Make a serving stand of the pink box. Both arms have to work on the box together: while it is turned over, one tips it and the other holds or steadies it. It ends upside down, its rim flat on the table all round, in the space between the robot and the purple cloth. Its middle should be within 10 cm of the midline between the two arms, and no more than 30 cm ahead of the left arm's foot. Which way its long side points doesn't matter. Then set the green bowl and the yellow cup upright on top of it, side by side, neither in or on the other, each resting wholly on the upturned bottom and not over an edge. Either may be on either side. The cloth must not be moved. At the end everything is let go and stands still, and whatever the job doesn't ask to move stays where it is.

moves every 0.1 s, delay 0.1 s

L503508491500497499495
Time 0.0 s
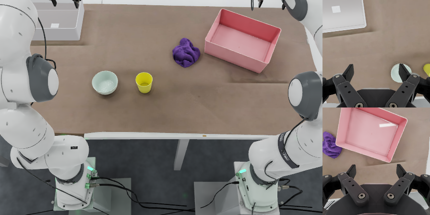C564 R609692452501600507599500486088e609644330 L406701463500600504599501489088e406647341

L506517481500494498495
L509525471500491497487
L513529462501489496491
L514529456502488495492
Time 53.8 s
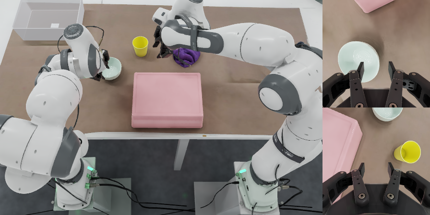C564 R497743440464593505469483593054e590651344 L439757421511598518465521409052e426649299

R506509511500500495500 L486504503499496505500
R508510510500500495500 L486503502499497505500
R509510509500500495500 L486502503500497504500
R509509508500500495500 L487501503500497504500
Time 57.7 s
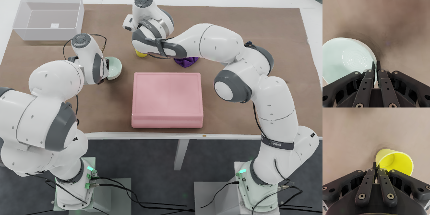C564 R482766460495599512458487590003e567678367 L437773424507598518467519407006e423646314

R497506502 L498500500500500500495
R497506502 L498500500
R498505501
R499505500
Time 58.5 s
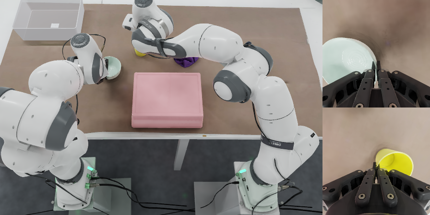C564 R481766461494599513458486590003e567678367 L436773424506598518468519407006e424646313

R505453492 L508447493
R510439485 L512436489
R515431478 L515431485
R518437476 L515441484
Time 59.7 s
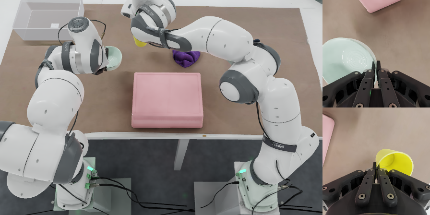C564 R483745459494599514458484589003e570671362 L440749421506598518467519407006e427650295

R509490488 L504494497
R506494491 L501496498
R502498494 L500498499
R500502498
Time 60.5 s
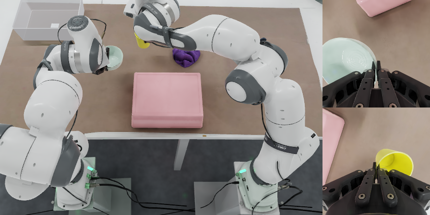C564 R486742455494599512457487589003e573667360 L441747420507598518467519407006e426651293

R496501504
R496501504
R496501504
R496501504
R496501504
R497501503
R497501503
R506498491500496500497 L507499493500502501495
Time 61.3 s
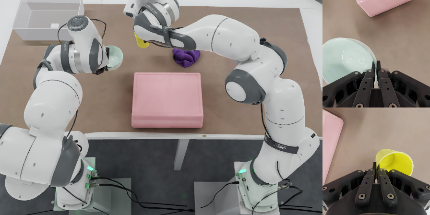C564 R485742455494599512457486589003e573667360 L441747420507598518467519407006e426651293

R516495480500492500497 L516496487500504501495
R526492468500488499497 L523493481500506501495
R536489457500487499497 L527490478501507500495
R543486449500486499497 L528488476501507500495
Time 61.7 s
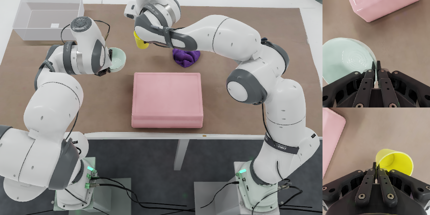C564 R487742453492599511449486585003e575664358 L446747416507598516462517409006e425651291

R540487453500489499497 L521490480501506500495
R543489452501489498497 L522490479501506499495
R543491451501488498497 L525491478501506499495
R545492449501487499497 L529490476501507498495
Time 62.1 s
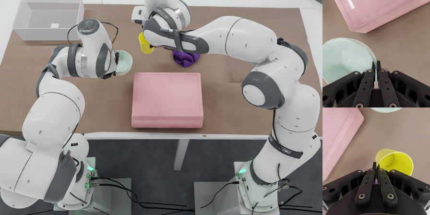C564 R494738442490599510438486577003e583656349 L452744411506599516456517412006e424653285

R540494456501490499497 L526492479501506498495
R542493455501490499497 L527491478501506498495
R542492454501489499497 L529491477501506497495
R544492451501487499497 L533490475501507497495
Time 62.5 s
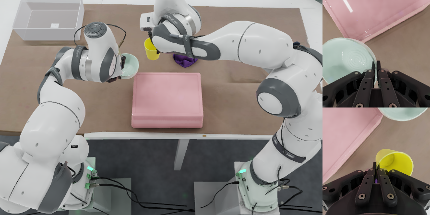C564 R501736433489599509429486569003e589649340 L459742405506599515450517415006e422655281

R539493458501490499497 L529491479501506497495
R541493457502490499497 L530491478501506497495
R542493455502489499497 L531490477500507496495
R545493452501487499497 L535489475500507496495
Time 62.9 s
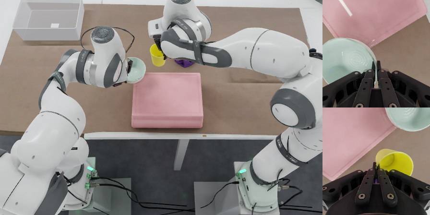C564 R508734423488599507421486560003e595645330 L466740399507599516444517419006e419657277

R540494458502490499497 L530489479500506496495
R542494457502490499497 L532488479500506496495
R544494456501489499497 L533488478499507496495
R547494453501488499497 L537487475499508496495
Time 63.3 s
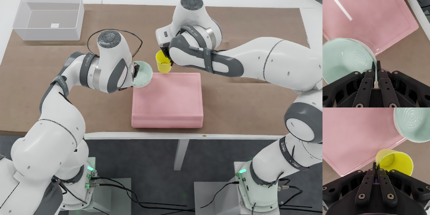C564 R515732413487599506414486549003e601643320 L473738393508598515439517423006e417658274

R542495459501490499497 L532489479499506497495
R543494456501490499497 L530495481499506497495
R543494452500489499497 L527502483499505496495
R545494448500487499497 L526508483499505496495
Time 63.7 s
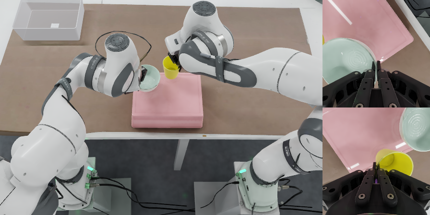C564 R523729405487599505409486538003e608643309 L479737388509599515434517427006e415658273

R540495455500490500497 L523508486499504496495
R536507460500492500497 L520512489500503496495
R532519465500494500497 L517515492500503496495
R529527468499494500497 L516517494500502496495
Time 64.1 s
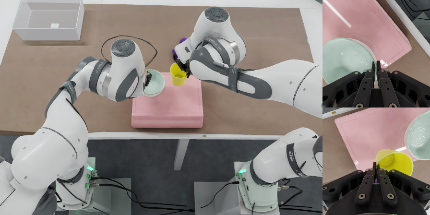C564 R530729396487599504405486528003e614644301 L483739384509599514431516429006e415659273

R524526473500496500497 L515515495500502495495
R519523480 L514515497499501495495
R515520484 L513514499499501495495
R513517487 L512513500499501495495
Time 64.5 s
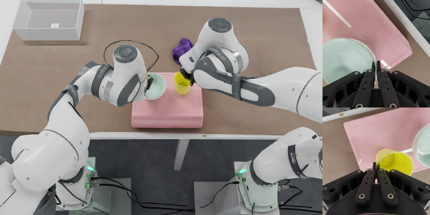C564 R533736392488599503404487525003e616644299 L483743383509599514431516430006e415659272

R512515488 L513513500499501495495
R511511489 L513510499499501495495
R511511489 L513510499499501495495
R510511489 L513510499499501495495
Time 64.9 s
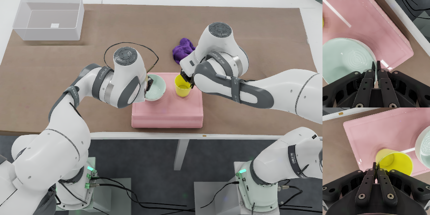C564 R534739392487599503404487525003e616644299 L483745383509599515431517430006e415659273

R510512489 L513511499499501495495
R509512490 L513511499498501495495
R509510490 L513509499498501495495
R509508490 L513507500498501495495
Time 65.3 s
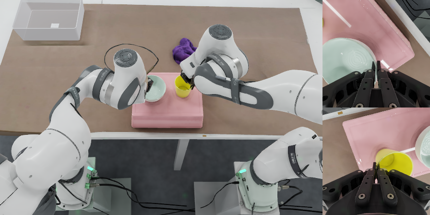C564 R534740392487599504404486525003e616644299 L483746383509598515431517430006e415658273

R510508490499500501533 L513507499498501495531
R510508489499500501533 L513507499498501495531
R510508489499500500533 L513507499498501495530
R509508490500500500519 L513506499499501496518
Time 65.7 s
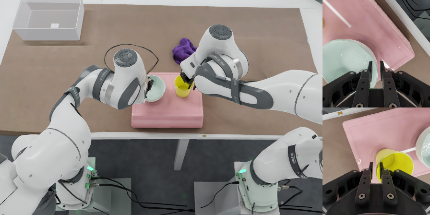C564 R534741392487599503404487525030e616644299 L484747383510598514432517429030e415658274

R508505491500500500506 L510505500499502497506
R507501493 L506503500
R505498495 L503501500
R503496498
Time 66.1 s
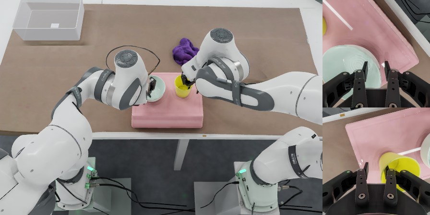C564 R536743390487599502404487525037e617645298 L486749383513598513432518429036e415657275

R502497499 L500498500
L499497501
L499497501
R499502501 L499497501
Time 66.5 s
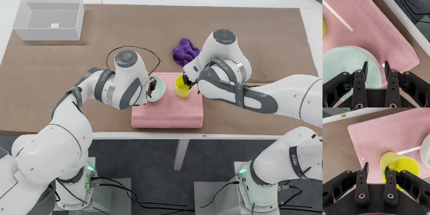C564 R537742389486599504404486525037e619645296 L487749383513598513431518430036e415657276

R499502501 L499498501
R499502501 L499498500
R499502501 L499498500
R499502501 L499498500
R499502501 L499498500
R499502501 L499498500
R499502501 L499498500
R499502501 L499498500
R499501501
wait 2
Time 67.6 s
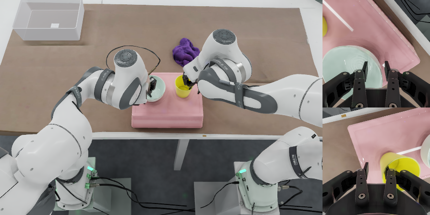C564 R537742389487599503404486525037e619645296 L487748383513598513431519430036e415657276

R499499502
R499498502
R499498502
R499498501
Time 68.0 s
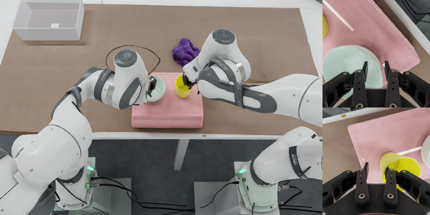C564 R536742389487599503404486525037e618645297 L487748383513598514431519430036e415657275

hold
hold
hold
hold
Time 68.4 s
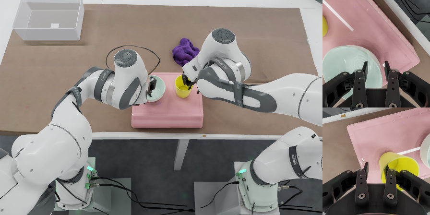C564 R536742389487599503404486525037e618645297 L487748383513598513431519430036e415657275

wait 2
R502490500 L498490499
R504479500 L497479497
R508460500 L493460495
R514445500 L489445494
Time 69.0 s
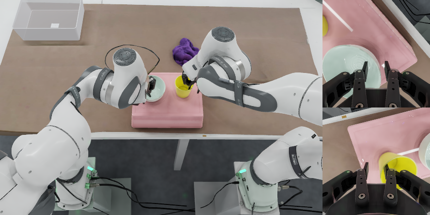C564 R536739389487599501404487524037e619645296 L486744382514598512431518430036e414658273

R531442501 L474443496
R547444501503501501500 L460448498
R553459501503501502500 L454464501
R550472499503500502500 L457479502
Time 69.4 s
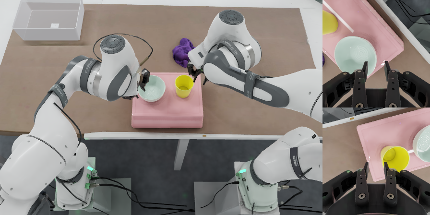C564 R544723391488599501404488526037e622646293 L478728380515598512431519430036e410662267

R542484498503498502500 L464490503
R534491497503498501500 L470497504
R528496496503497501500 L475500504
R522499495502497501500 L481501504
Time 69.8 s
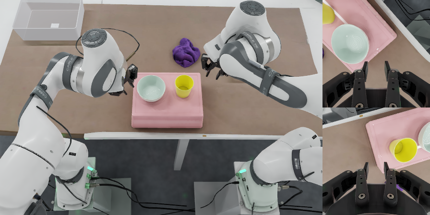C564 R553718392487599502405487527037e626649288 L469724380515598512431519430036e407665264

R520499494502497501500 L483501503
R519499494502498501500 L484501503501499503500
R519498495503498501500 L484501503501499503500
R520497495503498501500 L483501504501500503500
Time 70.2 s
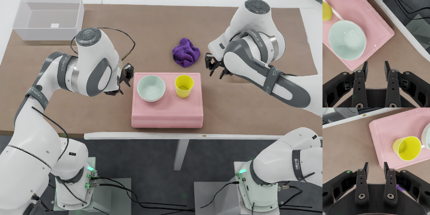C564 R556718392487599501405488527037e627649288 L466723380515598512431519430036e406666263

R520497494503497501500 L483501504502500503500
R520498494503497501500 L483501504502500503500
R516499494503497501500 L486501503502499503500
R513500493503498501500 L489502503501499503500
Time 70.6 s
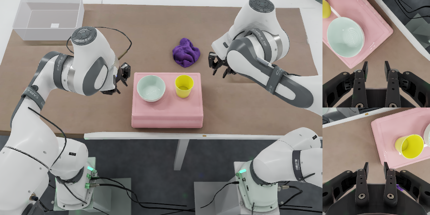C564 R559717392488599501404488527037e627649287 L464722381516598512431520430036e406666262

R511500493503498501500 L491503503501499503500
R511501493503498501500 L492503504501500503500
R510501493502498501500 L492503504501500503500
R510501493502498501500 L492503504501500503500
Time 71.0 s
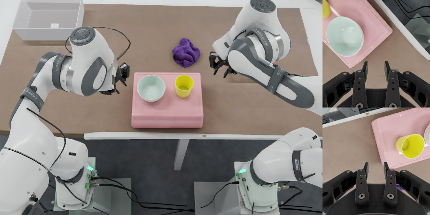C564 R559717392488599501404488527037e628650286 L463722381515598512431519430036e406667262

R509500494502498501500 L494503503
R507498495502498501500 L497502503
R504498497 L499501502
L501501502
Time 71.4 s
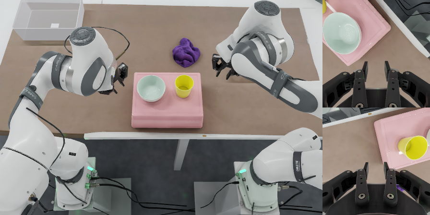C564 R562717390487599503404487525037e629651283 L461723381513598513431518430036e405667262

L502500502
R498500503 L502500502
R498501503 L501500502
R498501503 L501501502
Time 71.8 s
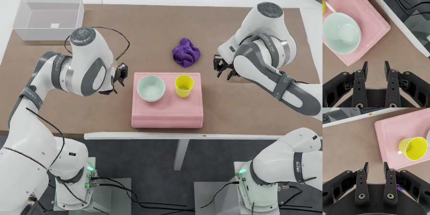C564 R562717390487599503404486524037e630652282 L461723381513598513430518430036e405667262

R498501503
R498501503
R498501503
R498501503
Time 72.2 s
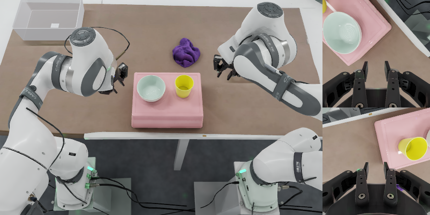C564 R562717390487599503404486524037e630652282 L461723381513598513431519431036e405667262

R497501503
R498500503
R498500503
R498499503
R498498502
R498498502
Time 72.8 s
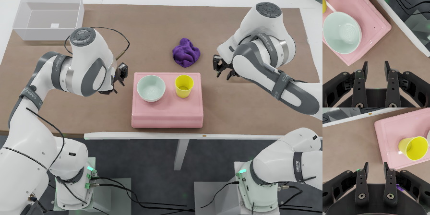C564 R562718391487599503404487525037e630652283 L461723381513598513431519430036e405667262

R499498501
hold
hold
hold
